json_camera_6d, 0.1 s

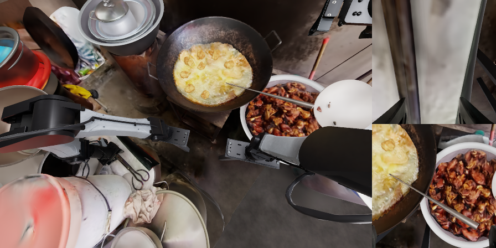R 352 -214 276, 25 -19 95, 95 22 -20, 98. L -378 172 679, 13 32 94, 60 -78 18, 46. Camera 798, -12 -29 -95
{"right": {"position": [0.352, -0.214, 0.276], "rotation": [0.173, -0.955, -0.239, 0.953, 0.224, -0.205], "gripper": 0.098}, "left": {"position": [-0.378, 0.172, 0.679], "rotation": [-0.789, -0.538, 0.297, 0.599, -0.780, 0.180], "gripper": 0.046}}

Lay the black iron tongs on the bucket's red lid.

{"right": {"position": [0.352, -0.214, 0.276], "rotation": [0.173, -0.955, -0.240, 0.953, 0.224, -0.205], "gripper": 0.098}, "left": {"position": [-0.392, 0.180, 0.680], "rotation": [-0.790, -0.544, 0.282, 0.603, -0.772, 0.201], "gripper": 0.045}}
